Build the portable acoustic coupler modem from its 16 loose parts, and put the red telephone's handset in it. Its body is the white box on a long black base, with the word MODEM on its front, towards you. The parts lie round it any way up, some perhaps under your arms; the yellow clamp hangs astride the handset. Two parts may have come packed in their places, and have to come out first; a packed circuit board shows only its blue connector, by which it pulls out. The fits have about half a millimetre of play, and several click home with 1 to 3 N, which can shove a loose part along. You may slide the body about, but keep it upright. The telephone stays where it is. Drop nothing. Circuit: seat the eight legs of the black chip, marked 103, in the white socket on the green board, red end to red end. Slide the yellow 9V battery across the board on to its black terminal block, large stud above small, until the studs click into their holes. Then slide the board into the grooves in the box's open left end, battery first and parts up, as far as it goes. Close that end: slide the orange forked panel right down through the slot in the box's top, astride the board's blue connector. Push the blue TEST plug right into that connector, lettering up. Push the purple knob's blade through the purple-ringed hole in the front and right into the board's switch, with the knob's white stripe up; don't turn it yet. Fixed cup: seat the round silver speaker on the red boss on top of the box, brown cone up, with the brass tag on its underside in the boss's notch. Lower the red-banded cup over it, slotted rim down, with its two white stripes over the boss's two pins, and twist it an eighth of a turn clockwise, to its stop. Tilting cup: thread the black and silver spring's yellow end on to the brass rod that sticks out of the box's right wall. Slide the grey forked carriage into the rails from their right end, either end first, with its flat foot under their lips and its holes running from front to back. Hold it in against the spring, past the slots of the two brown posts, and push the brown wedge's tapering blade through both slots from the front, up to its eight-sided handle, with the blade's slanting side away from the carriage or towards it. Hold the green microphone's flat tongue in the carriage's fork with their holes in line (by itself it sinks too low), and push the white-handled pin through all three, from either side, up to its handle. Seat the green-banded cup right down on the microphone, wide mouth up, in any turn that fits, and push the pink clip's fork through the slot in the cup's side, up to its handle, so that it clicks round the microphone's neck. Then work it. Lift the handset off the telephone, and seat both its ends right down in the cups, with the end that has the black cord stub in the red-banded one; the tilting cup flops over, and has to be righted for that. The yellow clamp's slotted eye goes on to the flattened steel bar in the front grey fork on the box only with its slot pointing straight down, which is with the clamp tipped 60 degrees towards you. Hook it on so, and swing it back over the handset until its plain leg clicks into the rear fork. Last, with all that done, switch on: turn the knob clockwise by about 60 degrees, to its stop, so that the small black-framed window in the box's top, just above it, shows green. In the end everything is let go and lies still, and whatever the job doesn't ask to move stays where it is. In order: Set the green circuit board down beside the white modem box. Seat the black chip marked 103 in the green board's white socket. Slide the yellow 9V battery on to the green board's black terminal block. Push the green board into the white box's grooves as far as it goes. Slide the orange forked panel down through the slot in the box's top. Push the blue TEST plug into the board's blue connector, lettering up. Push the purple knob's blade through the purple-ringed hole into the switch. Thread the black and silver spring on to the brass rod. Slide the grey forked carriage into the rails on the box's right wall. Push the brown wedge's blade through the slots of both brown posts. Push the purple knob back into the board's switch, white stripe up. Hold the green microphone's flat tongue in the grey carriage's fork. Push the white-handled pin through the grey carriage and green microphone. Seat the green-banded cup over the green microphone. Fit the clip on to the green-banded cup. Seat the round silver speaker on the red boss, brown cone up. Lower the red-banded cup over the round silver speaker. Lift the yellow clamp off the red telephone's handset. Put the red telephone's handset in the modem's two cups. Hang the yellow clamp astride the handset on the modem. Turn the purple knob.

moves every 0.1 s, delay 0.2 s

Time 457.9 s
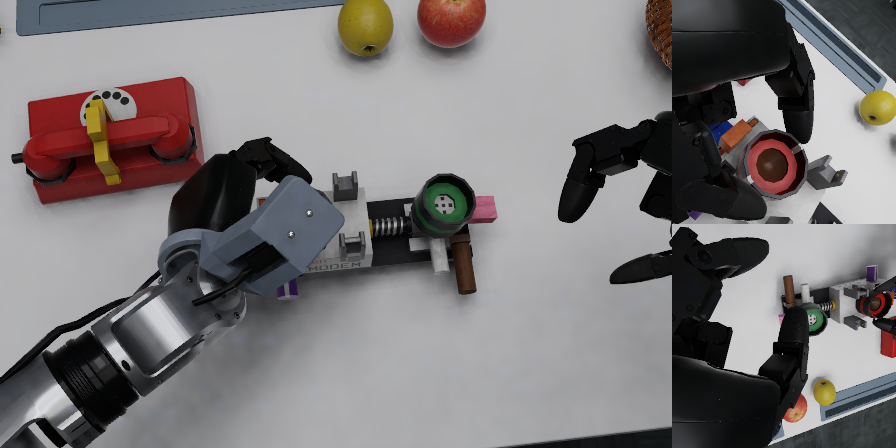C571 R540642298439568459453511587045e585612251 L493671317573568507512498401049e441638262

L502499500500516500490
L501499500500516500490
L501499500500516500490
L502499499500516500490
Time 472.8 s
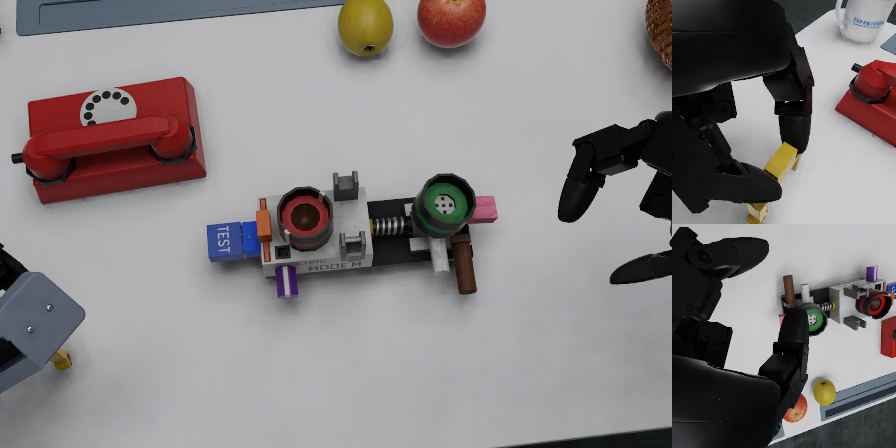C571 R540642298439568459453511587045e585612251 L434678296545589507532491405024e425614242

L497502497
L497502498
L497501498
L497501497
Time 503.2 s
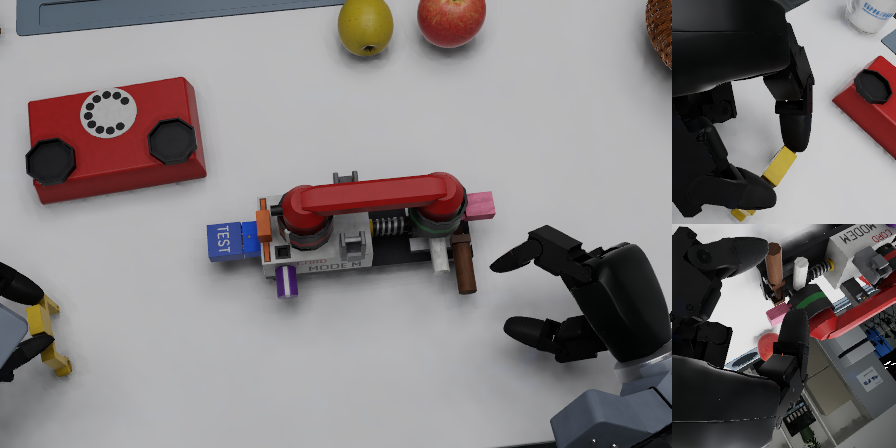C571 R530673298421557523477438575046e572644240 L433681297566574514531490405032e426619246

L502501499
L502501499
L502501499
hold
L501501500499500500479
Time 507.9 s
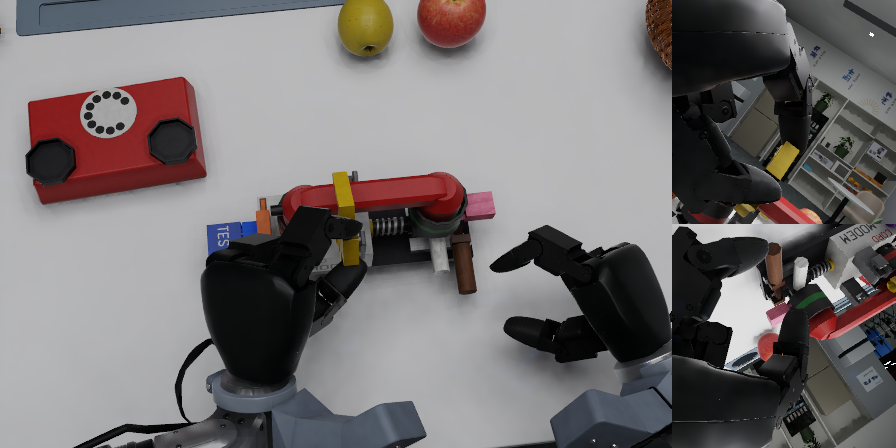C571 R530673298421557523477438575046e572644240 L502654304559544568505582443025e444647251

L504495499503502498490
L504495498502501498490
L504495497
L504495497
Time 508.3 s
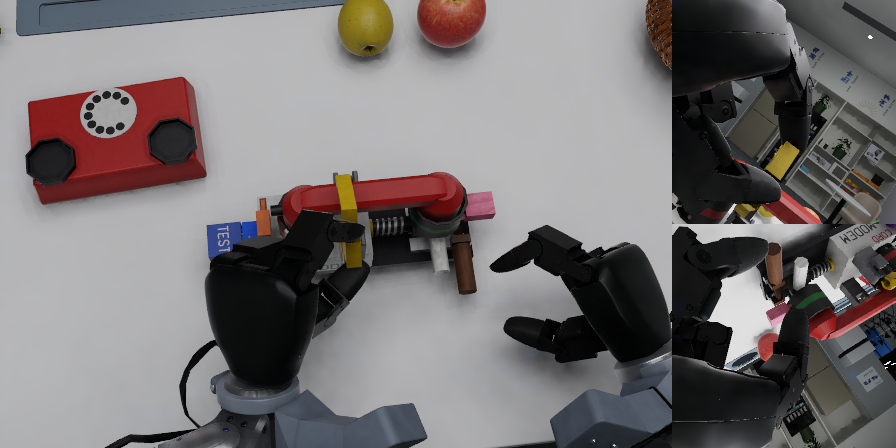C571 R530673298421557523477438575046e572644240 L502655304559542569505583445025e445649249

L504495497501501497490
L504495497501501497490
L503495497
L503495498
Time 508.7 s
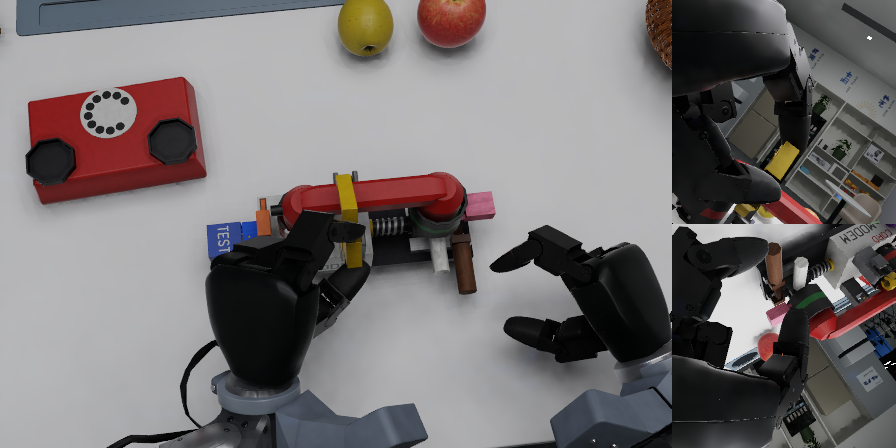C571 R530673298421557523477438575046e572644240 L503655304559542569505583445025e446649249

L502496499
L501498500
hold
hold
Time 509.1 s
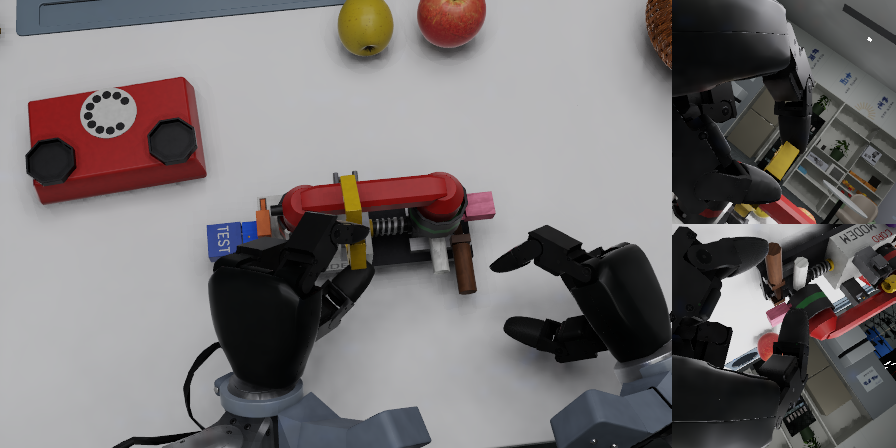C571 R530673298421557523477438575046e572644240 L503654303561540568506584445025e446649249

hold
L500501501
L501502502500501500490
L501503502
L500502502
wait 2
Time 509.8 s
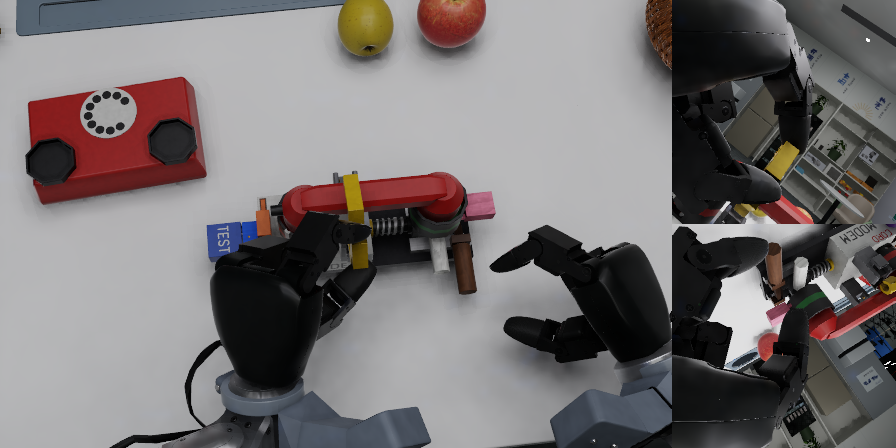C571 R530673298421557523477438575046e572644240 L504654303561540568506584446025e446649249

hold
L500502502
L499503502499500501490
L499503502
hold
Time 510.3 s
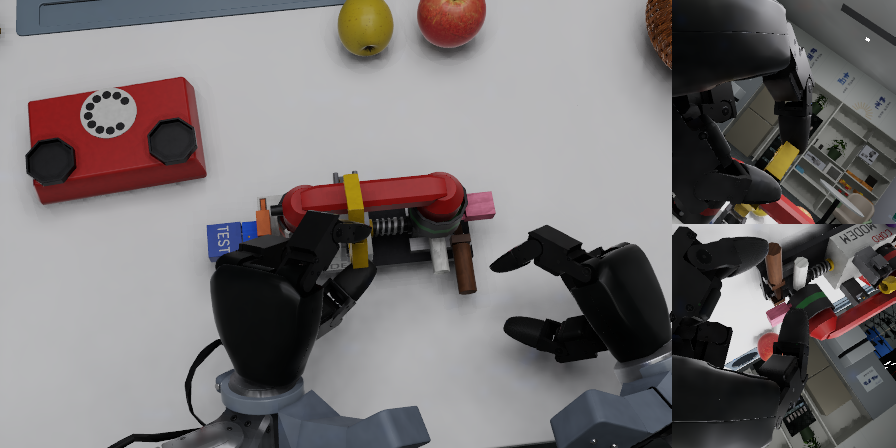C571 R530673298421557523477438575046e572644240 L504655304561540568505584445025e446649249

hold
hold
hold
L500501499
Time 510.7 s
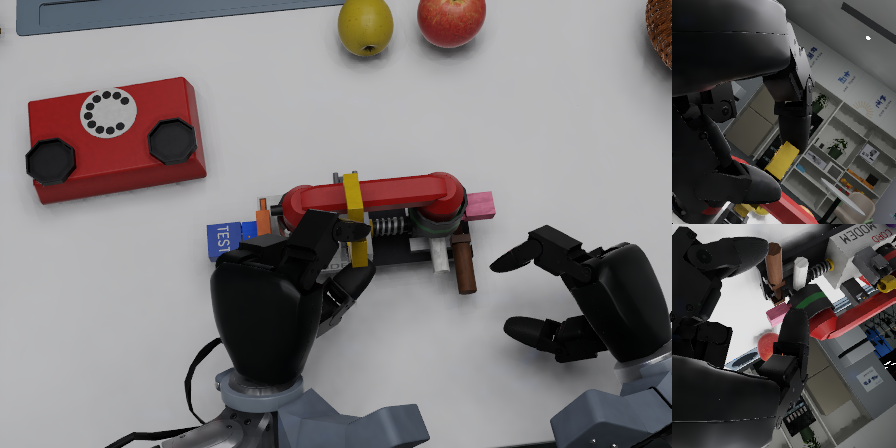C571 R530673298421557523477438575046e572644240 L504655304561541568505583445025e446649249

hold
L500503499
L500504499e503505492
L500504499e504505490
L500504499
L500502500501499501490
L499503500
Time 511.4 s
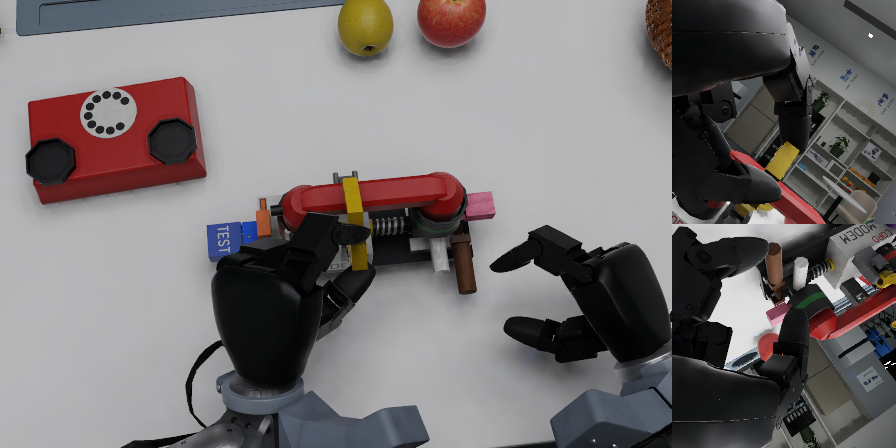C571 R530673298421557523477438575046e572644240 L504656304561541567505583445025e447650247

L499503500
L499502500
L499502500
hold
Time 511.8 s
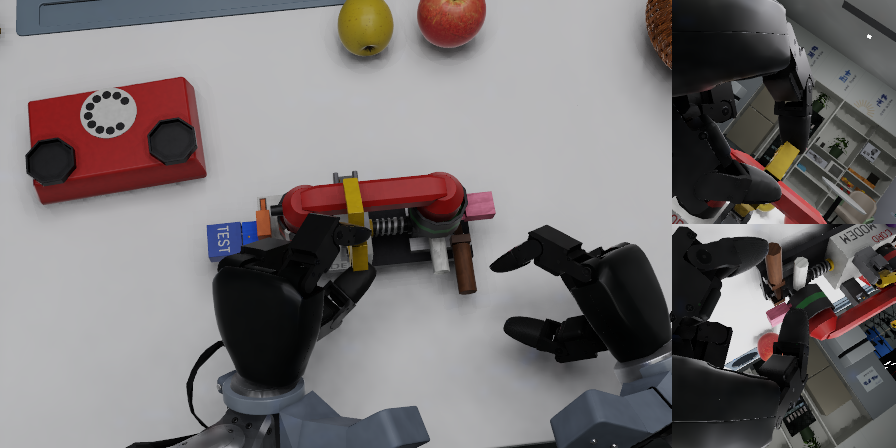C571 R530673298421557523477438575046e572644240 L504657304561541568505583445025e447650247

hold
hold
hold
hold
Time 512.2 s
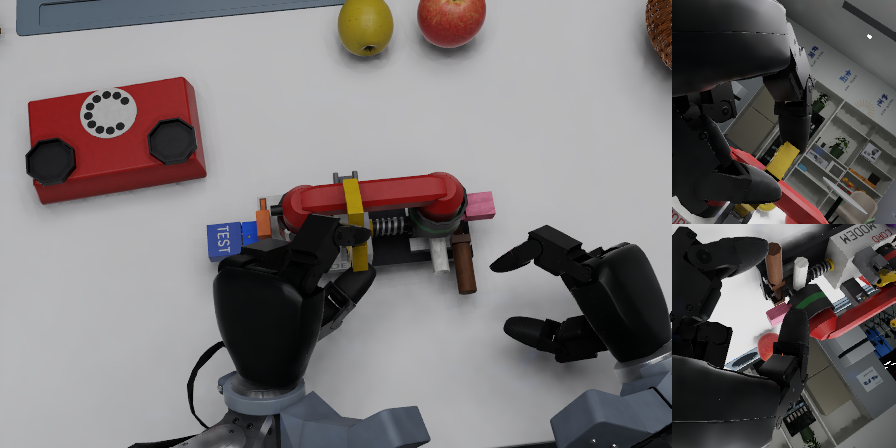C571 R530673298421557523477438575046e572644240 L504657304561541568505583445025e447650247

L500501499
L500502499
L500503500
L500504500
L500504500
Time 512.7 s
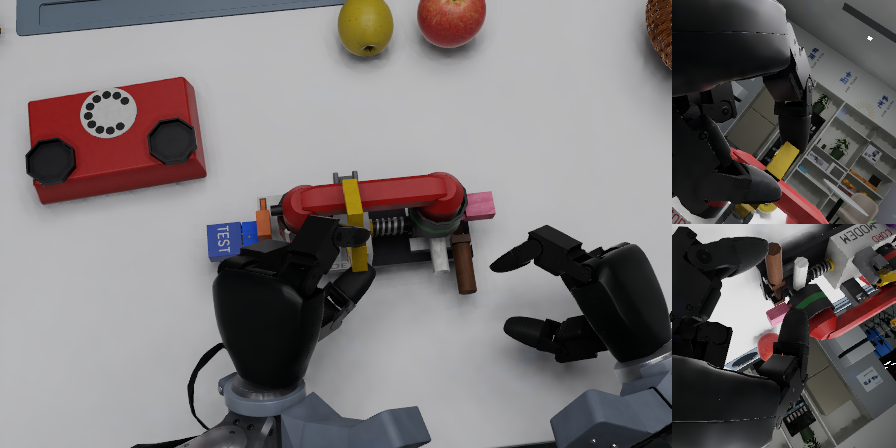C571 R530673298421557523477438575046e572644240 L504657304560541568506584445025e448651247

L500504500499501499490e503504492
L500503500e503503493
hold
hold
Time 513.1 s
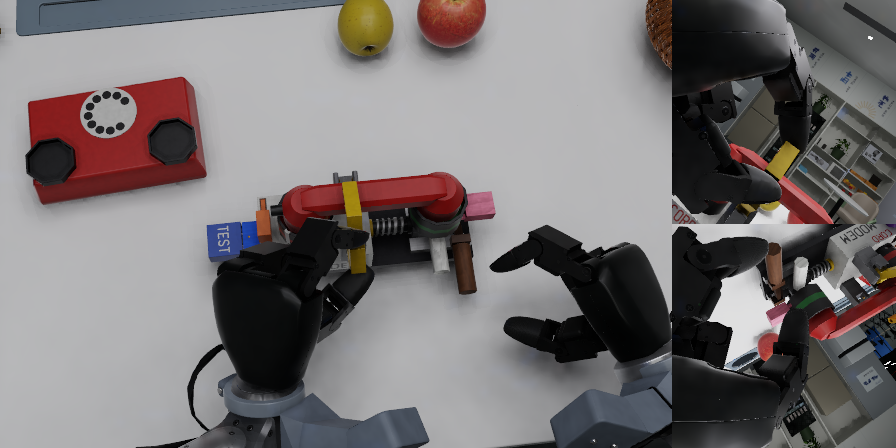C571 R530673298421557523477438575046e572644240 L503658304561540569507583445025e448651246

hold
hold
hold
hold
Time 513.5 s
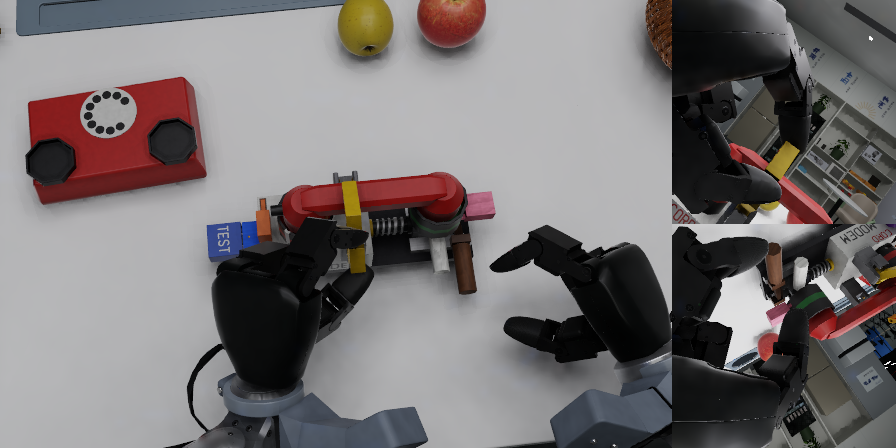C571 R530673298421557523477438575046e572644240 L503658304561540568506583445025e448651245

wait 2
L500500502495500500490
L500499504491500500490
L499497506487499499490
L499497507486499499490
L499497507486499499490
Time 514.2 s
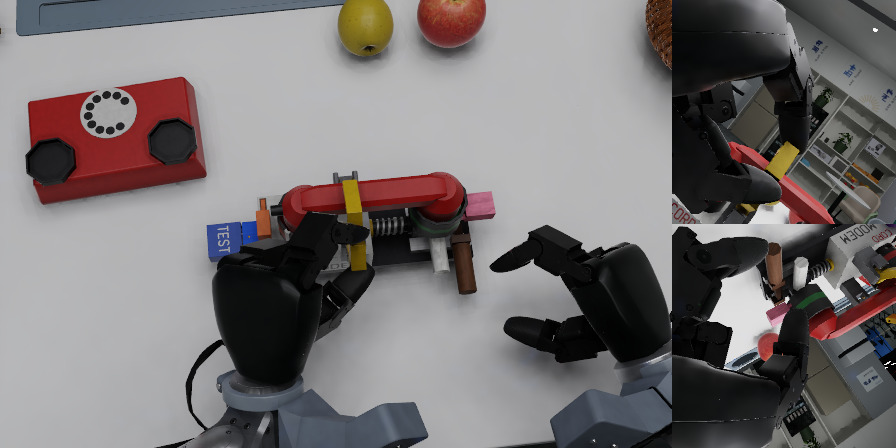C571 R530673298421557523477438575046e572644240 L503658305561546564506579439025e448651245

L498498507487499499490
L498498507486499499490
L498498508486499499490
L498499509484499499490
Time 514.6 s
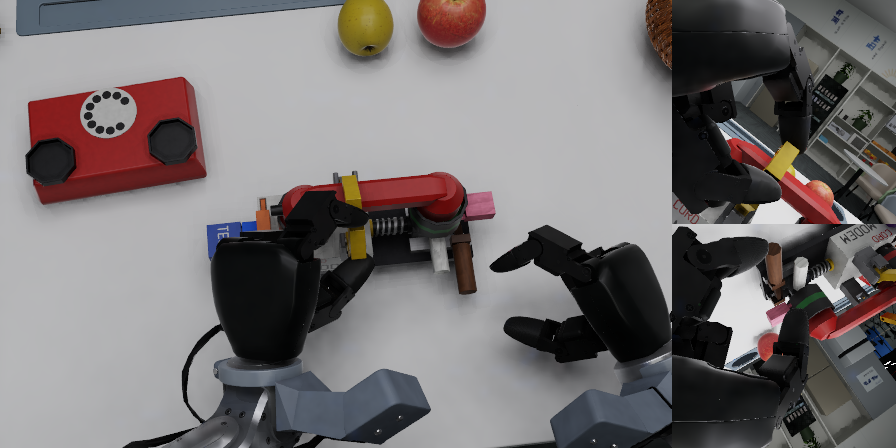C571 R530673298421557523477438575046e572644240 L503657307562554557507568427025e448651247

L498499510482498499490
L498500511480498499490
L497501512479498499490
L497501508486498499490
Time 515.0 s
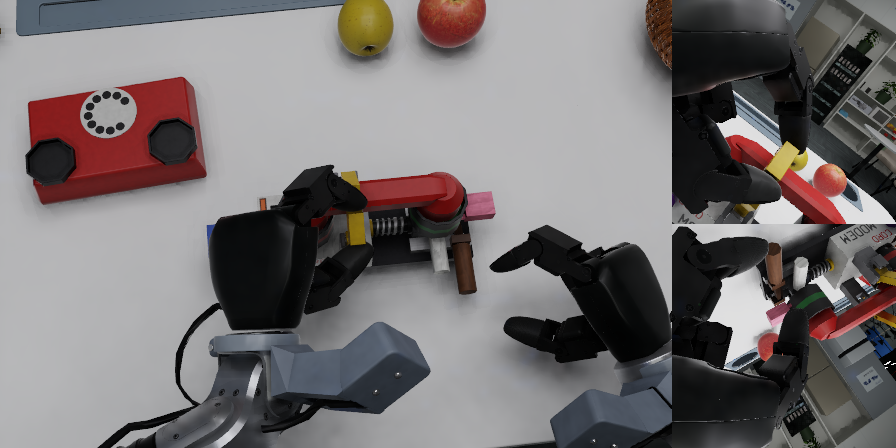C571 R530673298421557523477438575046e572644240 L503657310563564545508552415025e449650250

L496501507487498499490
L497501507487499499490
L497502507487499499490
L497502507486499499490
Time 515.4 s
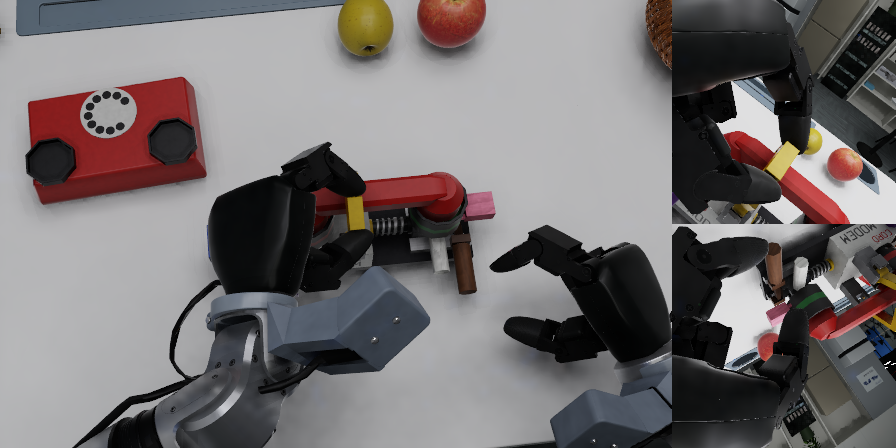C571 R530673298421557523477438575046e572644240 L503657313564569533509536407025e451650255

L497502508486498499490
L497503508486498500490
L497502505491498500490
L498502503496499500490
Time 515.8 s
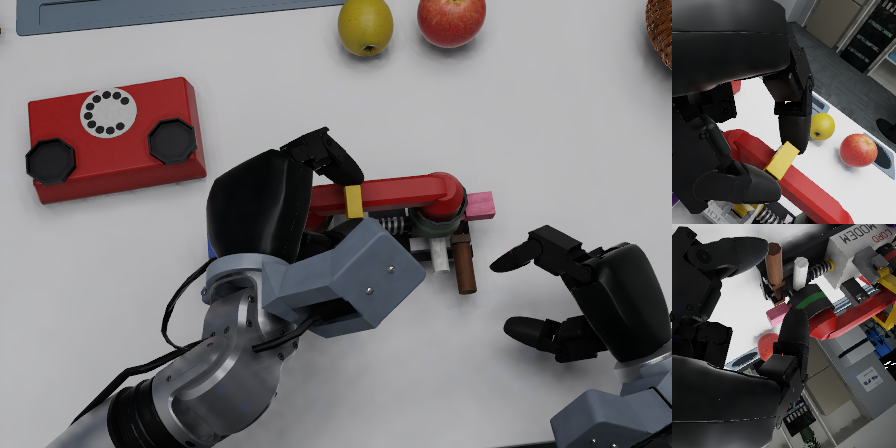C571 R530673298421557523477438575046e572644240 L503657315565572522510521403025e452649259

L498501501
L498501501
hold
L498501501
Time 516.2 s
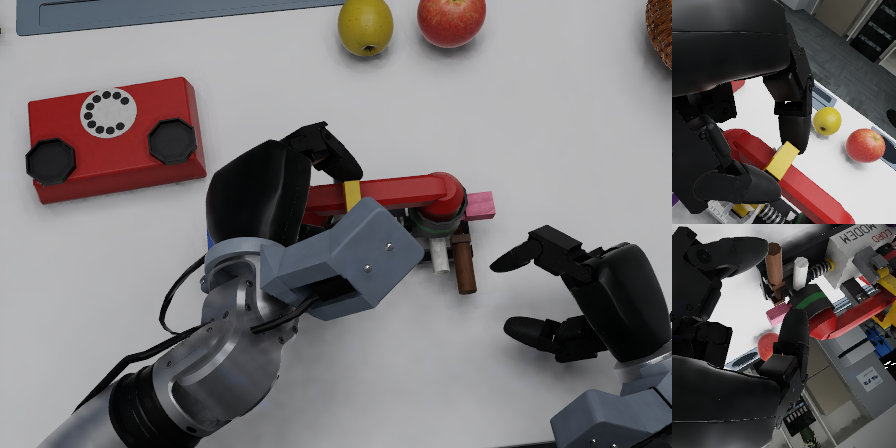C571 R530673298421557523477438575046e572644240 L503658315566573520510518402025e452648260

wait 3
L499501501498499500490
L499501502496500500490
L499502503495500500490
L499502502495500500490
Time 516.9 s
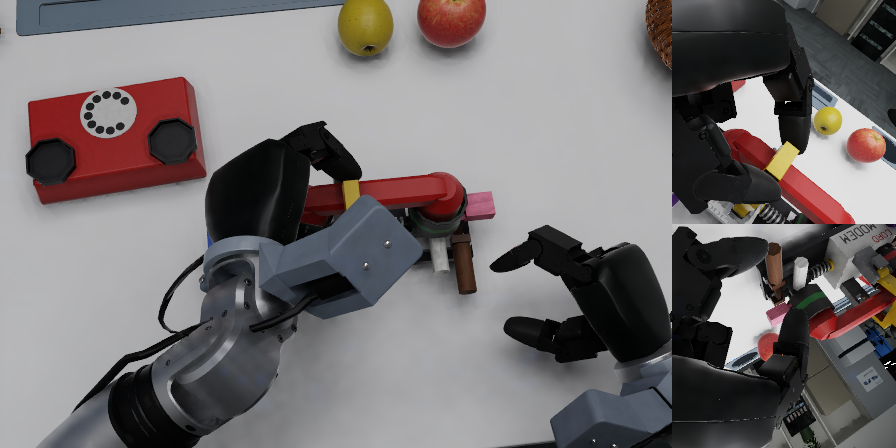C571 R530673298421557523477438575046e572644240 L502658316566573519511516402025e453648261

L499502502495499500490
L500502502494499500490
L500503502494500500490
L500504502493500499490
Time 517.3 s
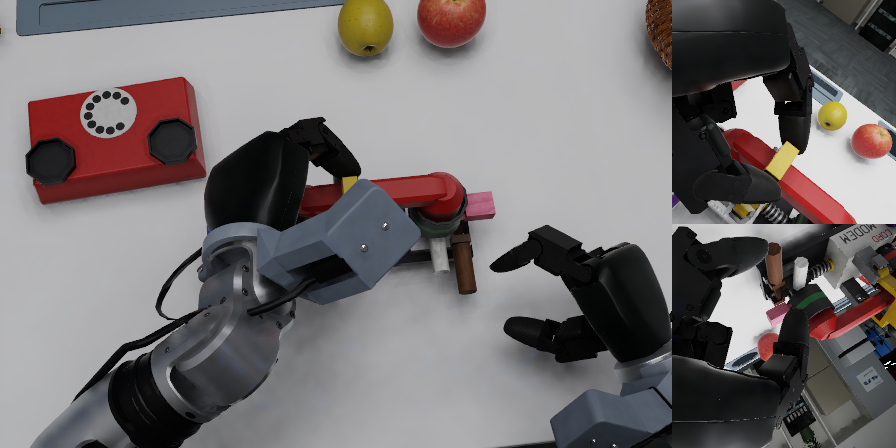C571 R530673298421557523477438575046e572644240 L502658316566574515511510401025e453647262

L499504502493500499490
L499504502493500500490
L499505502493500500490
L499506501492499500490
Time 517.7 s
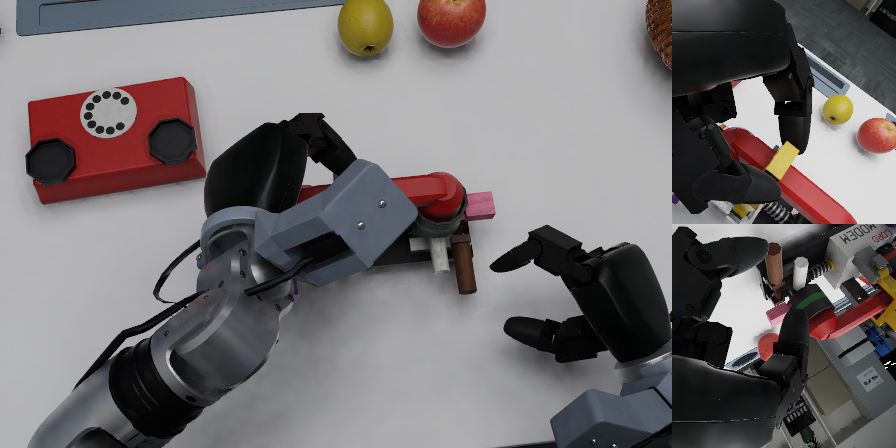C571 R530673298421557523477438575046e572644240 L502659317567574509510503401025e454646265

L499506501492499500490
L499507501492499501490
L499506500494500501490
L499505499496499501490
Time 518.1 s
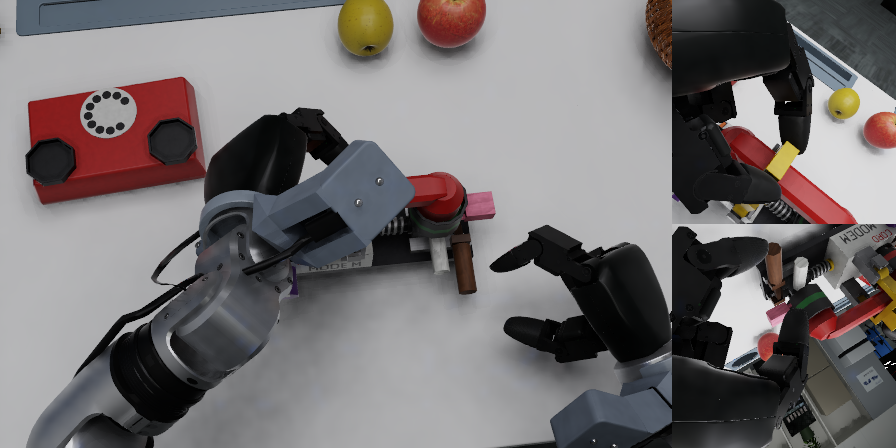C571 R530673298421557523477438575046e572644240 L502659318567574505511496401024e454645266

L499505498
L499505498
L499505498
L499505498
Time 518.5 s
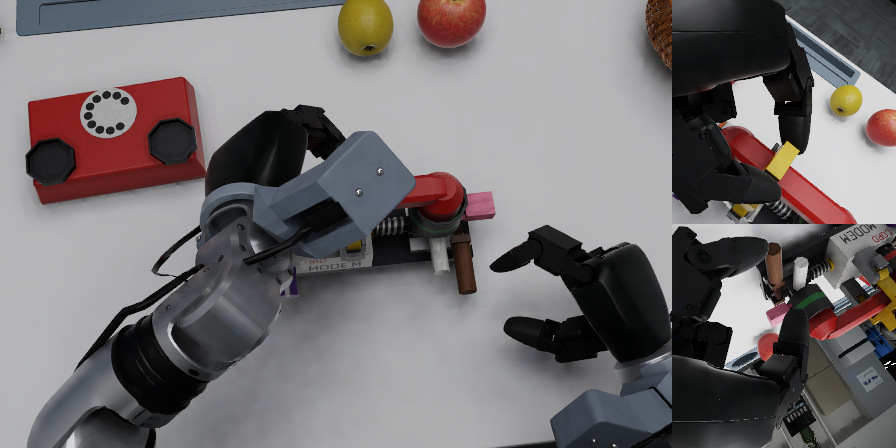C571 R530673298421557523477438575046e572644240 L502659319568574504511495401024e455644267

L499505498
L499505498
L499505498
L499505498
L499505498
L499505498
L499505498
L499505498498500500522
L499505498498500501522
L499505498498500501517
L499505498498500501512
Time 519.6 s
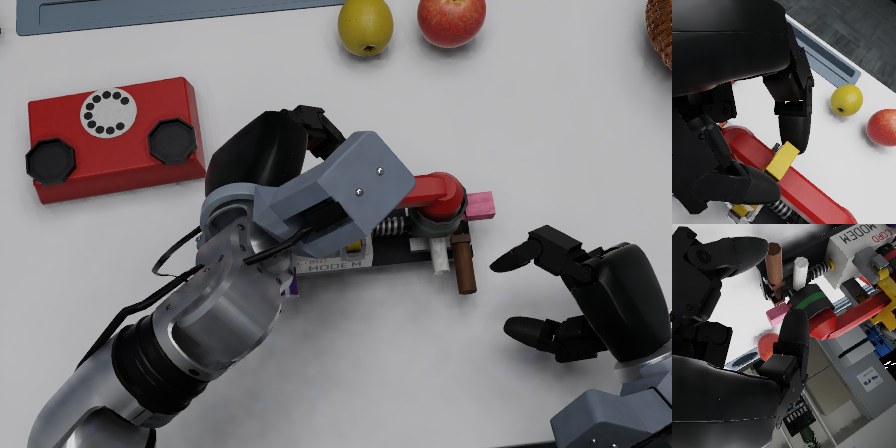C571 R530673298421557523477438575046e572644240 L502659318568574503511495401029e455644267

L499505498498500501510
L499505498498499501509
L499505498498499501508
L499505498498499501508
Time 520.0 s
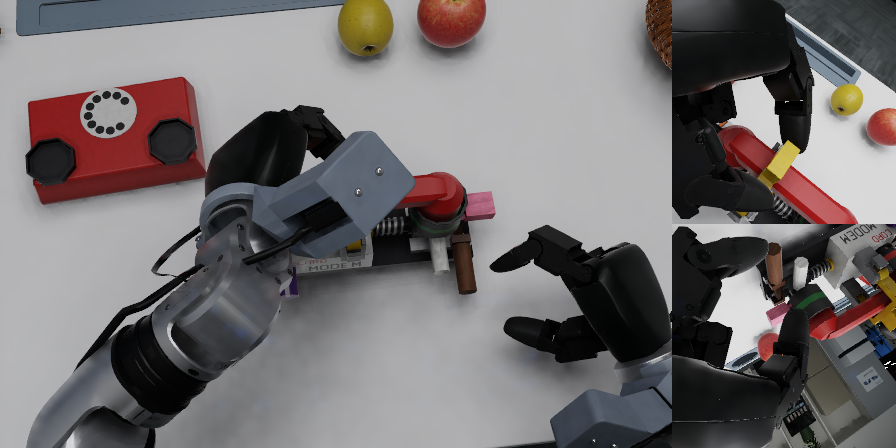C571 R530673298421557523477438575046e572644240 L502659318568574503510495401034e455644267

L499503499499500501508
L499502499499500501508
L499502499499499501507
L499503499499499501507
L499503500499499501507
L499503500499500501507
L498503500499499501507
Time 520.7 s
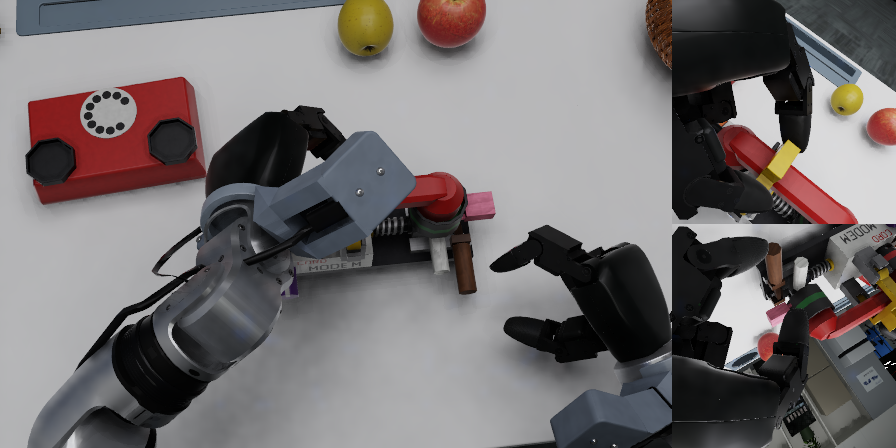C571 R530673298421557523477438575046e572644240 L502659318568574503511494401035e455644267

L499503499499499501507
L499503499499499501507
L499503500499499501507
L499503500499500501507
L498503500499499501507
L498503500499499501507
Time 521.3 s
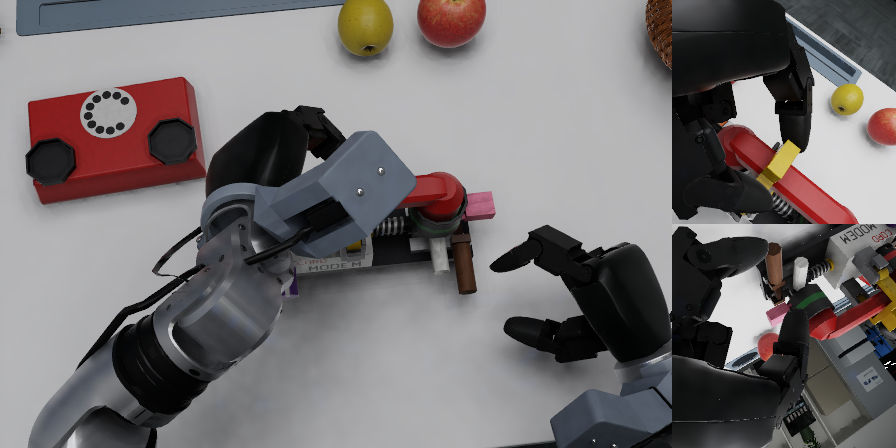C571 R530673298421557523477438575046e572644239 L502659318567574503511494401035e455644267

L498503499499499501507
L499503499499499501507
R489491500502497494491 L497497500499499500507
R477481500504494489491 L495492500499499500507
R475478500505494487494 L494490500500500500507
R472479502506493485500 L494484501501500500506
R469481502506493482500 L496478501502501499505
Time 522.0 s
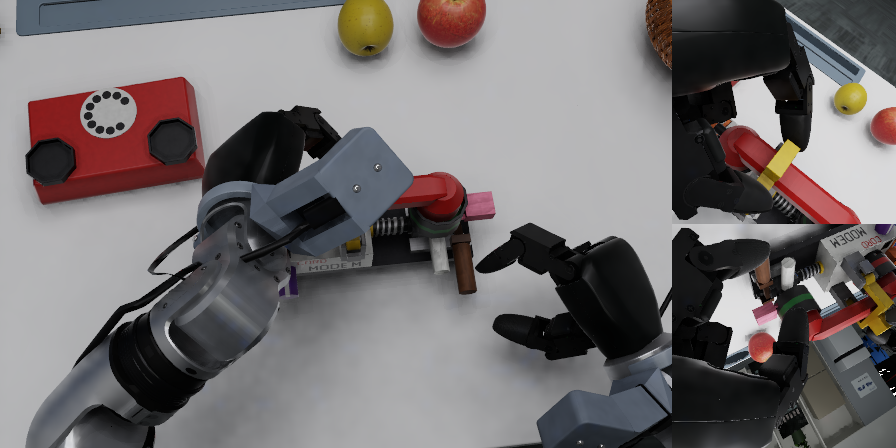C571 R525669297425562521468438572042e572643239 L500659318566575502512491401037e454643268

R475486501505494487500 L500479502503501499505
R474489500505494486500 L487485499502503505505
R470491500506492484500 L476489497500505510505
R467492500507492482500 L467494494500507513505
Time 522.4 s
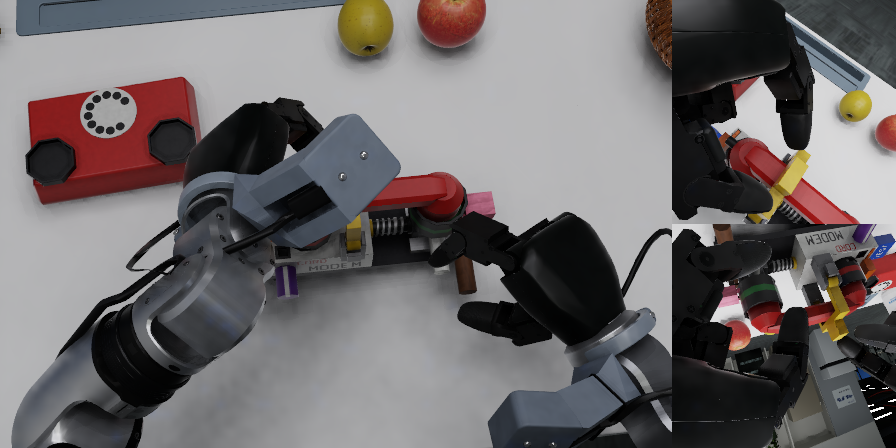C571 R515665297436575519450441564042e571644241 L495655317563578500512491401038e449639269

R470495499506492483500 L469500491499507512505
R475499498505494485500 L471502491499507510500
R476500499505493486500 L472503491499507508500
R477502499505493486500 L469503491500507508500
